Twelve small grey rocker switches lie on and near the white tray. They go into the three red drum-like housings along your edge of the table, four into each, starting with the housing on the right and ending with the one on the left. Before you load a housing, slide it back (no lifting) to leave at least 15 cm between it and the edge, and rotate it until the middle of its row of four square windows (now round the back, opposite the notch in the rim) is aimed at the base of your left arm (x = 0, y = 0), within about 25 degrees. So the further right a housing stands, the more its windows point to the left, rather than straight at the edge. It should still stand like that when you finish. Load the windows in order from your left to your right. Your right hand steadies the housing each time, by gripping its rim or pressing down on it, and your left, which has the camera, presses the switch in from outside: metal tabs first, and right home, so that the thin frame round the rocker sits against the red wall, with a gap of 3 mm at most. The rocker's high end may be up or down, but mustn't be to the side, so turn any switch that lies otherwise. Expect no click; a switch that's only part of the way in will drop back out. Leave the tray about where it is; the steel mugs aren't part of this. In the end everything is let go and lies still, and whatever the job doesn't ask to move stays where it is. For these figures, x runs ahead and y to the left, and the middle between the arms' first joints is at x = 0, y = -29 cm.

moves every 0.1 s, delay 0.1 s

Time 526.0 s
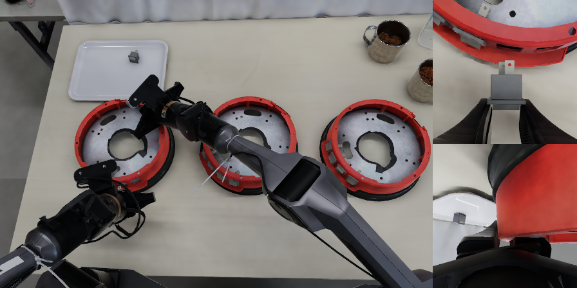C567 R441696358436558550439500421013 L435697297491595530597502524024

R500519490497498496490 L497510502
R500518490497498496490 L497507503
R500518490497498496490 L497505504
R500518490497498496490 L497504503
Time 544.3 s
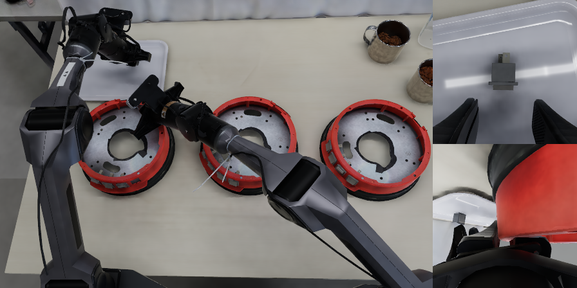C567 R441696358435558550439500421013 L429701397505593535597504475043

R500519490497498496490
R500518490497498496490
R500518490497498496490
R500519491497498496490
R500518490497498496490 L500503502498500500500
R500518490497498496490 L500505503496500499500
R500519490497498496490 L500507503494500499500
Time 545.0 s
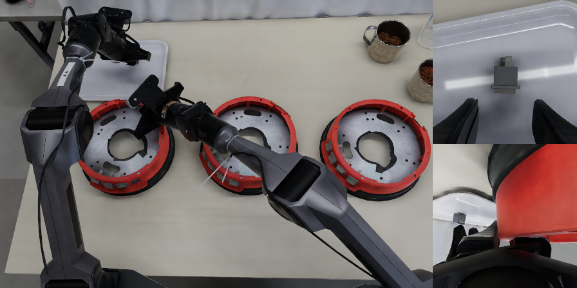C567 R441696358435558550439500421013 L429702398505593535597504475043

R500519490497498496490 L500508501493499499500
R500518490497498496490 L501510500495499500496
R500518491497498496490 L502511499497500500500
R500519490497498496490 L502510500
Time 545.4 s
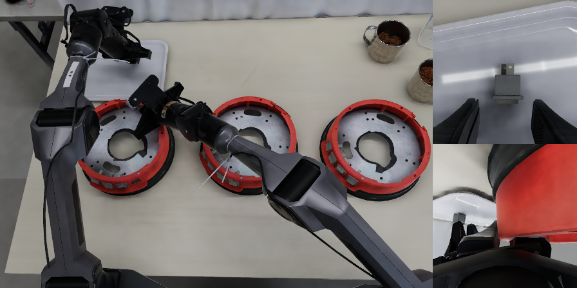C567 R441696358435558550439500421013 L428705399506595531597502475040

R500518490497498496490 L502509501
R500518490497498496490 L502506501
R500518491497498496490 L501505501
R500519490497498496490 L500506501
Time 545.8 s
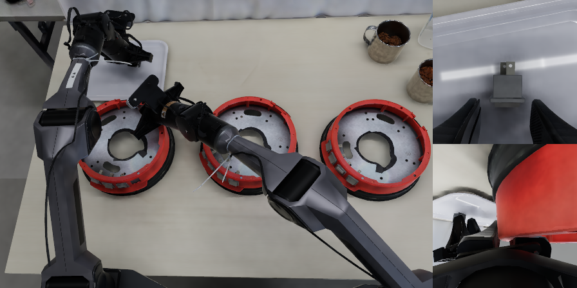C567 R441696358435558550439500421013 L428708399506595530597502475040

R500518491497498496490 L501506501
R500518491497498496490 L501505500
R500518490497498496490 L501504498
R500518490497498496490 L500503498
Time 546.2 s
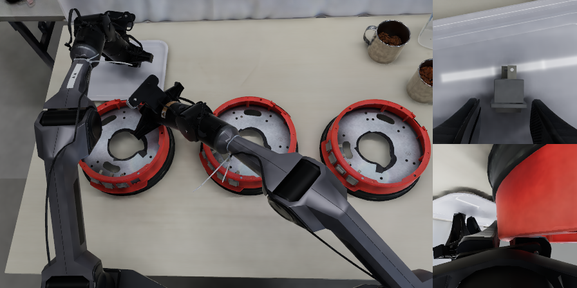C567 R441696358435558550439500421013 L428709400506595531597502475040

R500518491497498496490 L501502499
R500519491497498496490
R500518490497498496490
R500518490497498496490
R500518491497498496490
R500518490497498496490
R500518490497498496490
R500518491497498496490
R500518491497498496490
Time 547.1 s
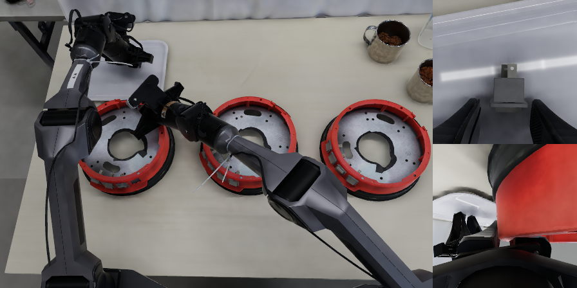C567 R441696358435558550439500421013 L428709400506595530597502476040

R500518490497498496490
R500518490497498496490
R500518490497498496490 L500500498
R500519490497498496490 L500500498
R500518491497498496490 L500500498499500500495
R500518491497498496490 L500499499500500500495
R500518490497498496490
R500518490497498496490
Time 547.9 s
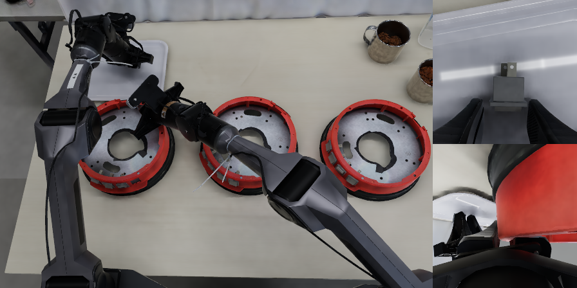C567 R441696358435558550439500421013 L428710399506595530597501476035

R500518490497498496490
R500518491497498496490 L500498500
R500518490497498496490 L500497500501500500494
R500518490497498496490 L500497501501500500494
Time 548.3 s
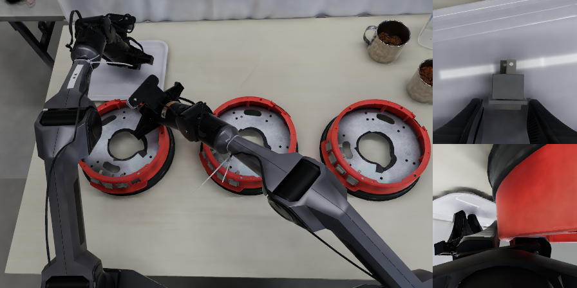C567 R441696358435558550439500421013 L428710398506596529597501476033

R500518490497498496490 L500496502501500500488
R500518490497498496490 L500497502501500500488
R500518491497498496490 L500497502501500500488
R500518491497498496490 L500498502501500500489
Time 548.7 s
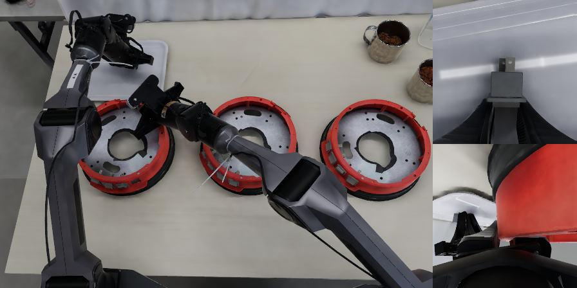C567 R441696358435558550439500421013 L428710398506595529597501476017

R500518490497498496490 L500498501501500500490
R500518490497498496490 L500498501501500500491
R500518490497498496490 L500499501500500500494
R500518491497498496490 L500501499499500500504
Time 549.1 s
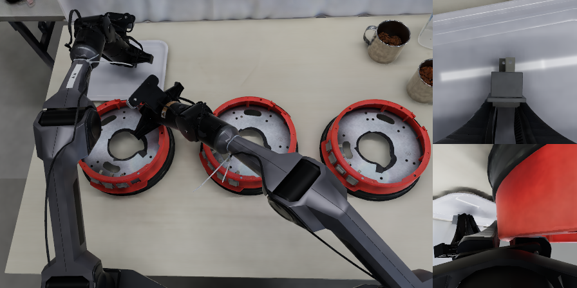C567 R441696358435558550439500421013 L428709399506595531597502476016

R500518491497498496490 L500498499
R500518490497498496490 L500495497
R500518490497498496490 L502482498499499500500
R500518491497498496490 L503471498500498500500
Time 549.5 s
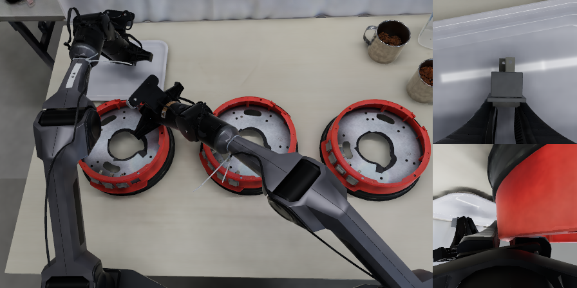C567 R441696358435558550439500421013 L429707399506595531597502476016

R500518491497498496490 L507452498503495498500
R500518490497498496490 L511437498506492497500
R500518490497498496490 L514429496508489496500
R500518490497498496490 L516428494508488495500
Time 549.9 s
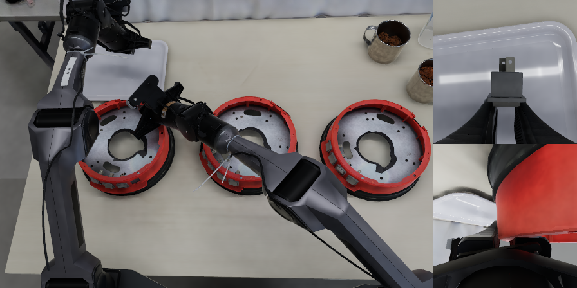C567 R441696358435558550439500421013 L432689400506593537599500484016

R500518490497498496490 L517432488508488494500
R500518490497498496490 L518437483507488494500
R500518491497498496490 L518442473505488495500
R500518490497498496490 L519446466503488496500
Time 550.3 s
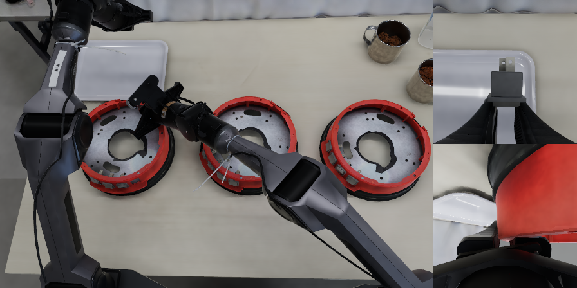C567 R441696358435558550439500421013 L438665396506588547600495497016

R500518490497498496490 L516461461501490498500
R500518490497498496490 L513473459499492499500
R500518490497498496490 L509482460497493501500
R500518491497498496490 L505490473498495501500
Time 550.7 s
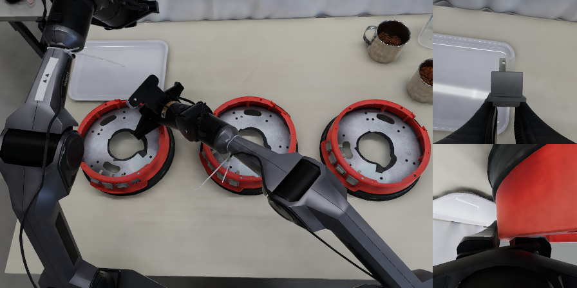C567 R441696358435558550439500421013 L444652384503587549600493506016

R500518490497498496490 L503493471498496502500
R500519490497498496490 L502496464497496503500
R500518490497498496490 L502496458497496503500
R500519490497498496490 L502496469498497502500
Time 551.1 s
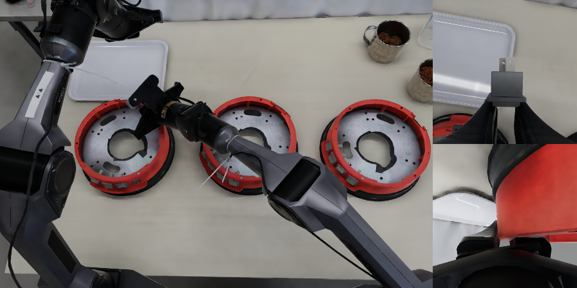C567 R441696358435558550439500421013 L446649372499589547599496510016

R500518490497498496490 L499499469498497503500
R500518490497498496490 L497503465497497504500
R500518491497498496490 L496505458496497505500
R500518491497498496490 L497503469498497504500
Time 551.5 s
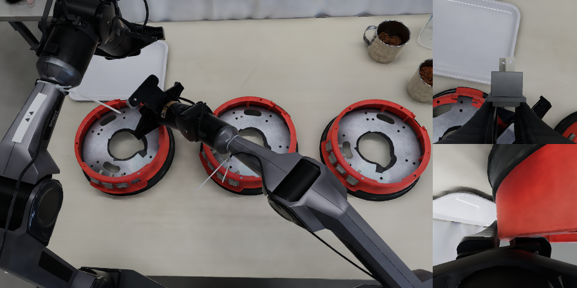C567 R441696358435558550439500421013 L447648361495589545599499513016

R500518490497498496490 L494505469498497505500
R500518490497498496490 L492508465497497505500
R500518490497498496490 L490511459496498506500
R500518490497498496490 L492508469497498505500
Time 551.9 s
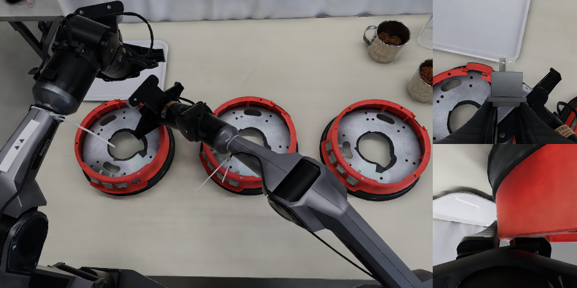C567 R441696358435558550439500421013 L446649349491590543599503515016

R500518490497498496490 L491510469498498505500
R500518490497498496490 L490513466498498505500
R500518490497498496490 L488516461498497506500
R500518490497498496490 L491511472499498504500
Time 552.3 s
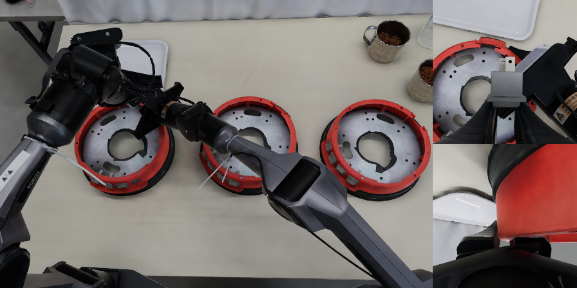C567 R441696358435558550439500421013 L444653337486590540598508517016

R500518490497498496490 L491513474499498504500
R500518490497498496490 L490517471499498504500
R500518490497498496490 L489521465499497504500
R500518491497498496490 L491516475499497503500
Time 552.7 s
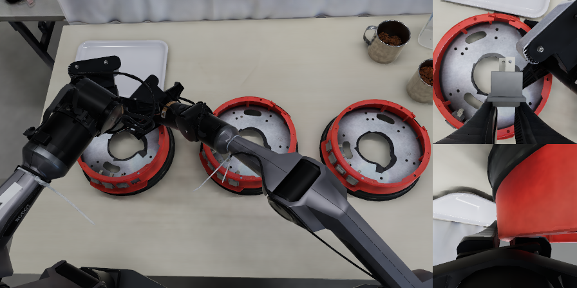C567 R441696358435558550439500421013 L441657326481590539598512518016

R500518491497498496490 L492519477500497502500
R500518490497498496490 L493523475500496501500
R500518490497498496490 L492528470499495501500
R500518490497498496490 L494521478499496501500
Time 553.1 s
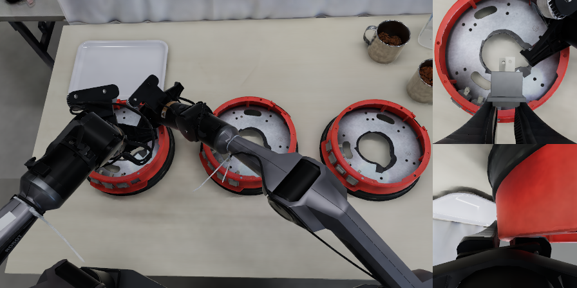C567 R441697358435558550439500421013 L439664317479590537597513522016

R500518491497498496490 L499524481499494499500
R500518490497498496490 L503529481499493497500
R500518490497498496490 L505535478498491495500
R500518490497498496490 L503526484498493497500
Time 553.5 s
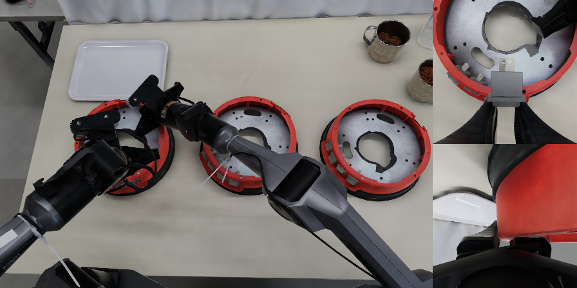C567 R441697358435558550439500421013 L440673310479592534595511529016

R500518490497498496490 L508526486498491495500
R500518491497498496490 L513530485497488493500
R500518490497498496490 L514534484496487493500
R500518490497498496490 L512538483494487494500
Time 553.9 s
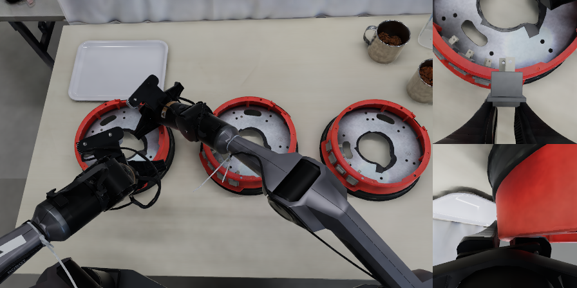C567 R441697358435558550439500421013 L444680305483593532592504539016

R500518490497498496490 L509537485495488495500
R500518490497498496490 L506534487495490497500
R500518490497498496490 L505530489496492498500
R500518490497498496490 L503522492496494499500
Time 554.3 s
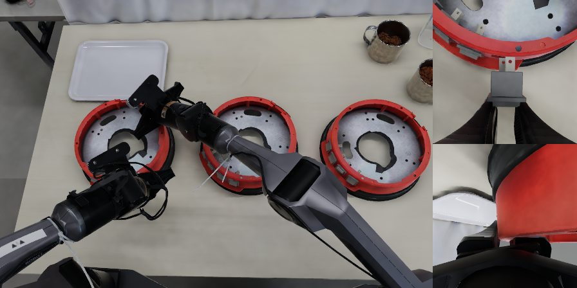C567 R441697358435558550439500421013 L447690301485595527587500549016

R500518490497498496490 L499519496497496500500
R500518491497498496490 L497517499498498501500
R500519491497498496490 L495517500
R500518490497498496490 L494515501498500502500
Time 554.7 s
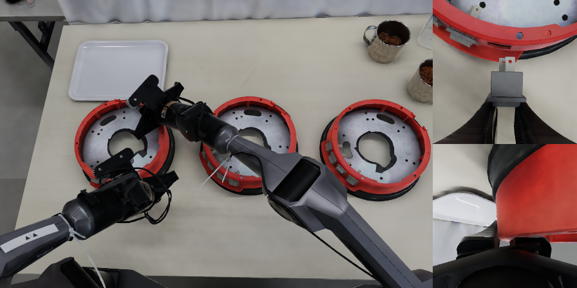C567 R441697358435558550439500421013 L448695301487596526586498551016

R500518490497498496490 L493514502498500502500
R500518490497498496490 L493512501498500503500
R500518490497498496490 L492510502498500503500
R500518491497498496490 L492507504498500503500
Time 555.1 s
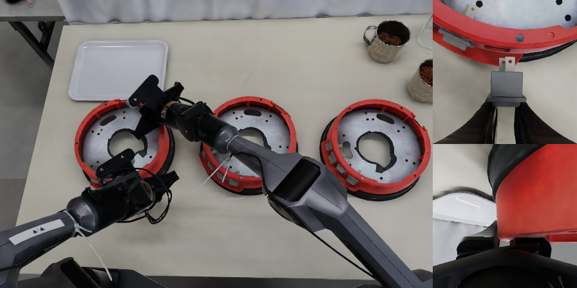C567 R441697358435558550439500421013 L448697302487596526586498551016

R500518491497498496490 L492506503498500503500
R500518490497498496490 L494505501498500503500
R500518490497498496490 L495505500498500503500
R500518490497498496490 L495504500498500503500
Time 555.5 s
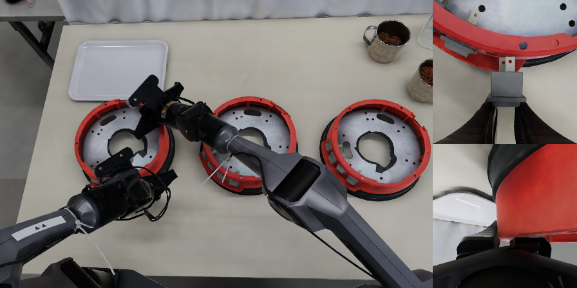C567 R441697358435558550439500421013 L447697302487596525585498552016

R500518490497498496490 L496504500
R500518491497498496490 L496504500
R500518491497498496490 L497503500
R500518490497498496490 L497503500
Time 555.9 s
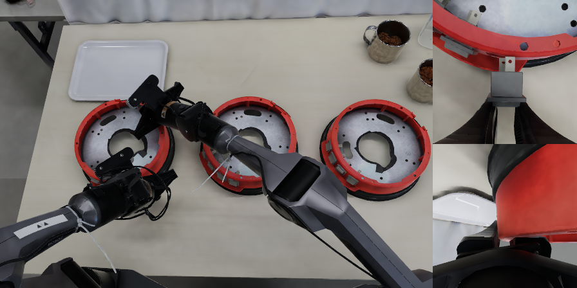C567 R441697358435558550439500421013 L447698303486596524585499552016

R500518490497498496490 L497502500
R500518490497498496490 L498502499
R500518490497498496490 L498502498
R500518490497498496490 L499501498
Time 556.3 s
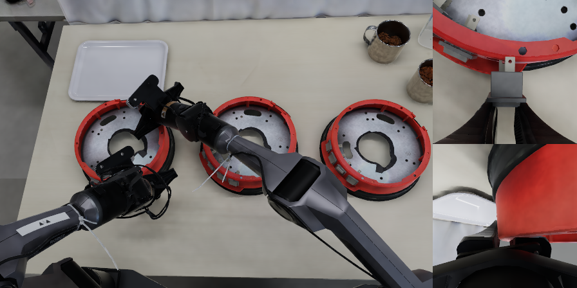C567 R441696358435558550439500421013 L446698303485596525586500552016

R500518490497498496490 L499501498
R500518491497498496490 L499501498
R500518491497498496490 L499501498
R500518490497498496490 L499501498
R500518490497498496490
R500519490497498496490
R500518491497498496490
R500518491497498496490
R500518490497498496490 L501501496
R500518491497498496490 L502500492
R500518491497498496490 L503493491
R500518490497498496490 L504485489500501500500
R500518490497498496490 L515487493501507500500
R500518491497498496490 L527492499502514499500
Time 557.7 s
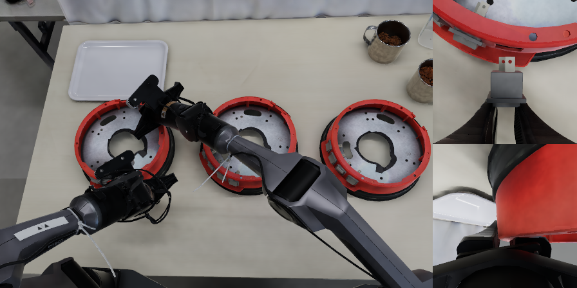C567 R441696358435558550439500421013 L447697299484596522586503551016

R500518491497498496490 L534504505503519498500
R500518490497498496490 L534512508503519498500
R500519490497498496490 L531514510503517498500
R500518491497498496490 L524514508503513498500
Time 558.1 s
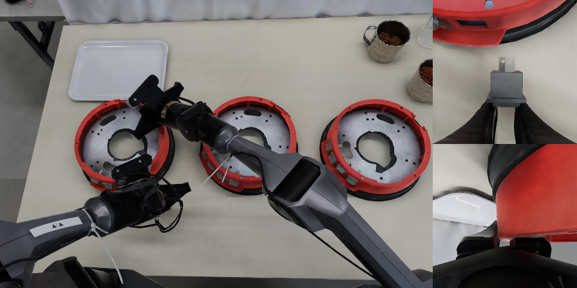C567 R441696358435558550439500421013 L454701299487596524594504535016

R500518490497498496490 L518512506502509498500
R500518490497498496490 L514510505502506497500
R500518491497498496490 L512509504502504497500
R500519491497498496490 L511507503502503498500
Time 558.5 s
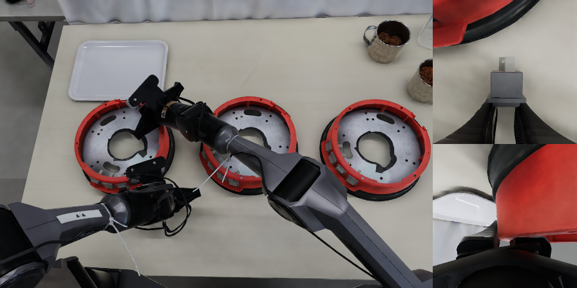C567 R441697358435558550439500421013 L457707300489596525596504528016

R500518490497498496490 L510504503502503498500
R500518490497498496490 L509504503502502498500
R500518491497498496490 L508504504502502498500
R500518491497498496490 L508502504502502498500
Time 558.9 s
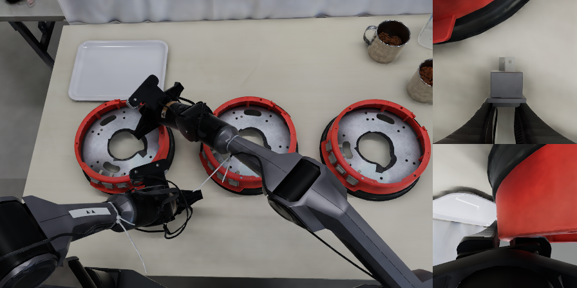C567 R441697358435558550439500421013 L458709300490596525596503527016

R500518490497498496490 L508501504502502498500
R500518490497498496490 L508500504502501498500
R500518490497498496490 L508499503502501498500
R500518491497498496490 L507498503502501498500
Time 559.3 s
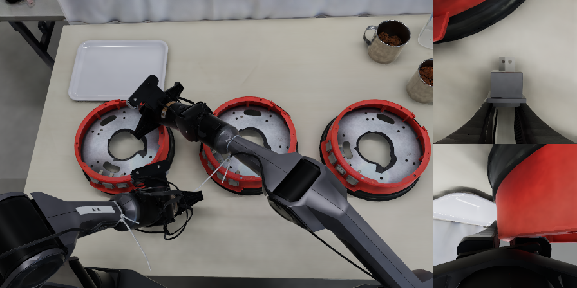C567 R441697358435558550439500421013 L458711300490596525596503527016

R500518491497498496490 L507497503502501498514
R500519490497498496490 L507496503502501498514
R500518491497498496490 L508496504502502498509
R500518491497498496490 L507497503502501498500
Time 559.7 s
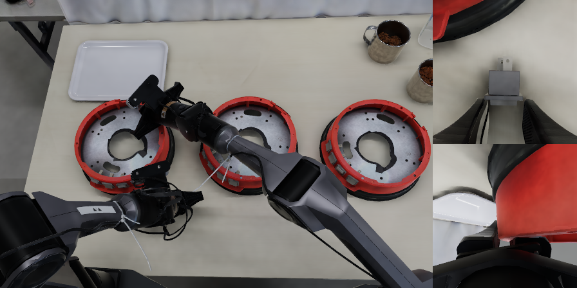C567 R441697358435558550439500421013 L458711300490596525596503526029

R500518491497498496490 L506497503
R500518490497498496490 L505497503
R500518490497498496490 L503497503
R500519490497498496490 L502498502
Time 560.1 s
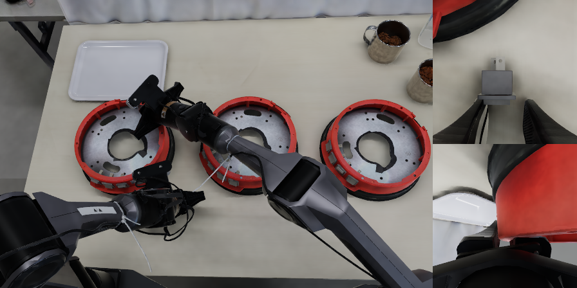C567 R441697358435558550439500421013 L459710300491596527597502526029

R500518490497498496490
R500518491497498496490
R500518491497498496490
R500518490497498496490
R500518490497498496490
R500518491497498496490
R500518491497498496490
R500518490497498496490
R500518490497498496490
R500518491497498496490
R500519490497498496490
R500518490497498496490 L500493498
R500518490497498496490 L501486496
R500518491497498496490 L500479496500500501509
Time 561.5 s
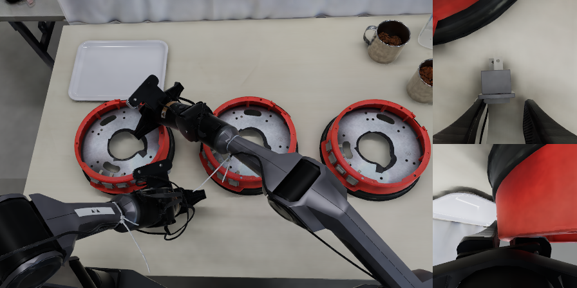C567 R441697358435558550439500421013 L460708301493596528597500525029

R500518491497498496490 L498475496500500502509
R500518490497498496490 L497481494501500502510
R500518490497498496490 L497489492502500503506
R500518490497498496490 L498496493
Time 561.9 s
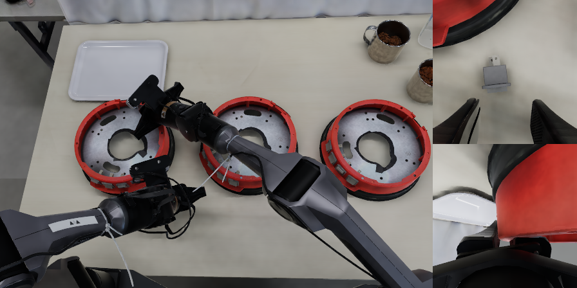C567 R441697358435558550439500421013 L461701300493595530597500525043

R500518491497498496490 L497499496
R500518491497498496490 L496501498
R500518490497498496490 L496501498
R500518490497498496490 L497501498
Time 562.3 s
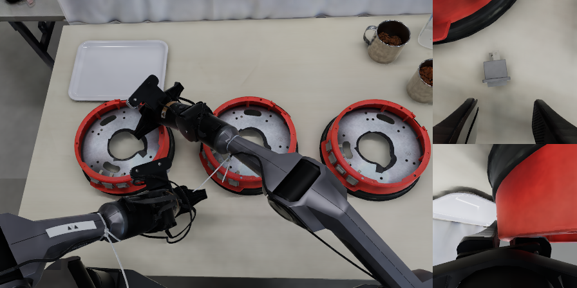C567 R441697358435558550439500421013 L461701299492595531597500525043

R500518490497498496490 L496501498
R500518490497498496490 L497501498
R500519491497498496490 L497501499
R500518491497498496490 L498501499
